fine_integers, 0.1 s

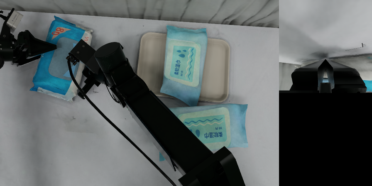R 496 209 11, 39 65 -66, -85 52 1, 0. L 502 304 73, 29 -79 -54, 4 57 -82, 74. Camera 268 41 712, 22 2 -97, 10 -100 0
49572,20873,1073,-11481,20466,5289,0,50238,30363,7281,-1369,25312,-13306,7426

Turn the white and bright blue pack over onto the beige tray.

49855,20965,1633,-11403,20299,5301,0,50555,29547,9060,-1330,24590,-14159,7276
